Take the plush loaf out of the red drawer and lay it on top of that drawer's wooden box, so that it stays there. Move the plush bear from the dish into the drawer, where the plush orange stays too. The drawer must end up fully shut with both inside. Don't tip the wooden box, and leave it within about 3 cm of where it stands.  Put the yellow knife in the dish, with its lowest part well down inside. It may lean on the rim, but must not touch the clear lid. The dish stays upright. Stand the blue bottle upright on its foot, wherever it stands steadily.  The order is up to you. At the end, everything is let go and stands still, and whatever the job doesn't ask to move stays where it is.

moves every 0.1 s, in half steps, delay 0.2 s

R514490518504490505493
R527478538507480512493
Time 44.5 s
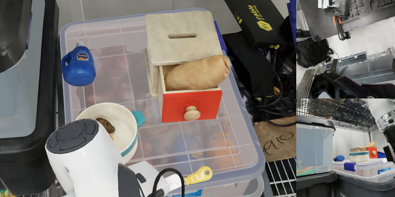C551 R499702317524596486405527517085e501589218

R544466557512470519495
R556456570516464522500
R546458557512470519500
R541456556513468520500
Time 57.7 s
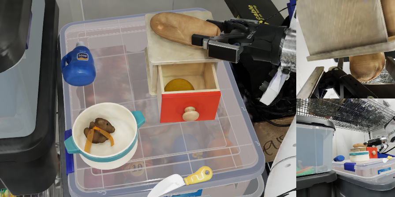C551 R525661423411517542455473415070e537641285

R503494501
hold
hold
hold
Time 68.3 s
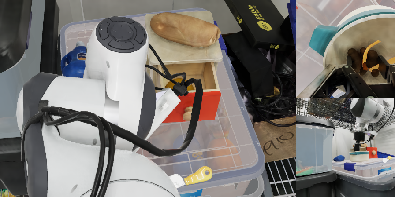C551 R476691381481596521441506420043e501598253

hold
hold
R507472495502500499490
R511448491503502501490
R516424487514510503490
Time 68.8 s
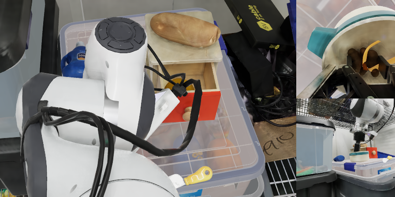C551 R476692381481596520441505420043e501598253

R522400484524518505490
R524392481534526507490
R525394476539530509490
R522408471539528509490
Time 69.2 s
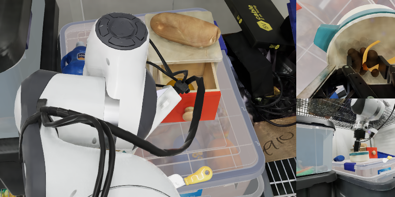C551 R477684381481595526437509423043e501596248

R520420470534526509490
R514440472525518507490
R508456477518512506490
R504466485512508503490
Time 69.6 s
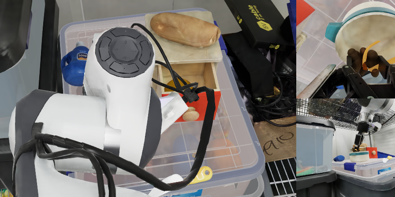C551 R479675380483589542428518432043e502593239

R502470490511506504490
R502472495510506502490
R500470496510504502490
R499472494508504503490
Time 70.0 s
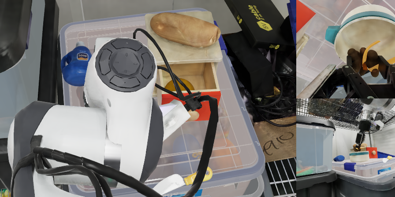C551 R480674379483588544427519434043e502592235

R499480492
R499488494
hold
hold
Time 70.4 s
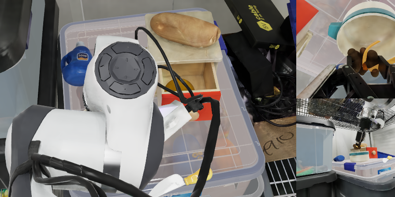C551 R480671377483586547426520436043e503591233

R500506504
R500504504
R499504507
R499502507
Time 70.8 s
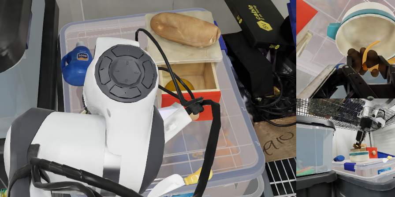C551 R480671377483586547426520436043e503591232

R501502506
R501502506
R501502506
R501502506
R501500506
R500498504
R500496504
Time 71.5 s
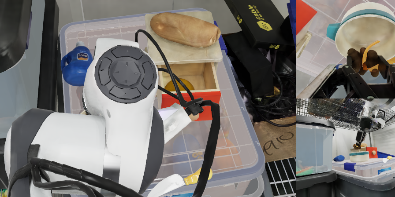C551 R480671377483586547426520436043e503591232

R500496504
hold
hold
hold
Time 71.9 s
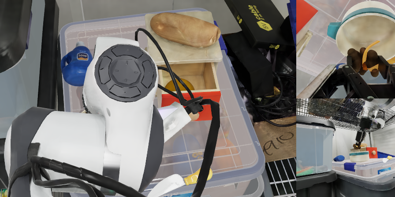C551 R480671378483586548426520436043e503591232

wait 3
R519490505498510501490
R540478511498520505490
R563466521497532508490
R578460525497540508490
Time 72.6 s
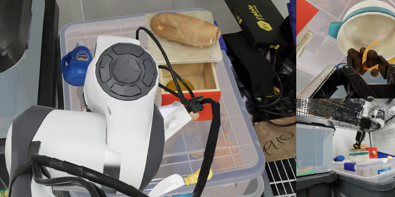C551 R481670379483586548423519439043e503591233

R565470520498532505490
R569472523495536504490
R574474525495540504490
R561482520494532502490
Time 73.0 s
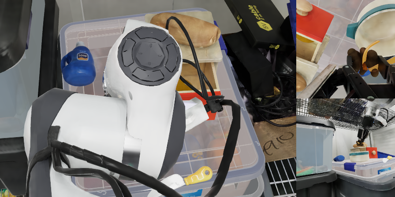C551 R490664382486585551413514452043e504591233

R571482524495534504490
R579484527496540506490
R564488523497532503490
R570494527494536502490
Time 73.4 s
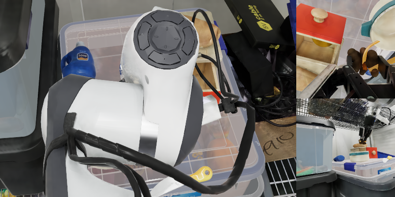C551 R499661386491585552406509468043e505592235

R576496531493540505490
R586504539493546505490
R593510545492550508490
R584530549492548506490
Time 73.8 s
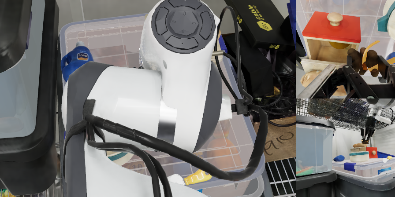C551 R509659390497586551401505486043e506593239

R571542550492542506490
R548538540494530502490
R532540534496520500490
R520538526497512497490
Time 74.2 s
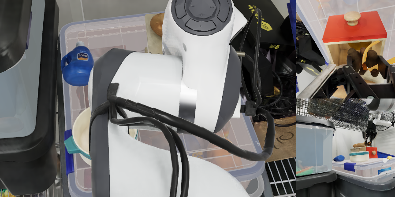C551 R519664396503587549400499506043e507595246

R516534522498508496490
R514526518500506496490
R513522516500506496490
R513518514502504495490
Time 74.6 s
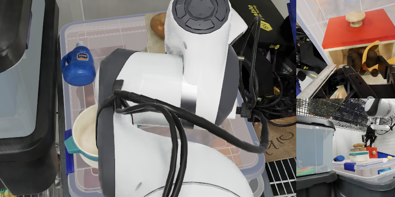C551 R520670399504588547400499510042e507597251

R513516514503504497490
R512516512
R512516512
R511516511
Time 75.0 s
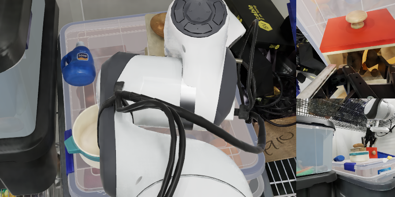C551 R520673401504588547401499510042e507598254

R511514511
R510508509
R509504507
R509500505501504497516
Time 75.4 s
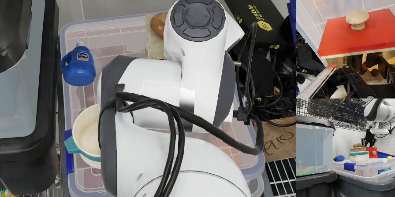C551 R520675402504588547401499510042e507599255

R511498504501504497516
R510500502501502497516
R507500501501502497510
hold
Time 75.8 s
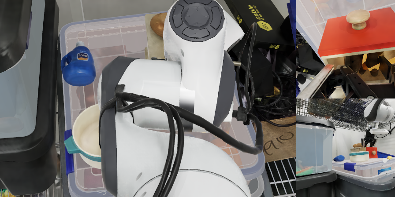C551 R521675402505588547401500512057e507599255

hold
hold
hold
hold
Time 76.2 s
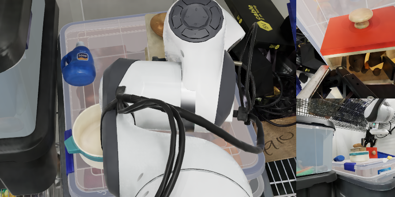C551 R521675402506588547401500512058e507599255

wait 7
R501470487
R502440475
R503432446509492501500
R501436417513484501500
R500456404515480500500
R495482387519476503500
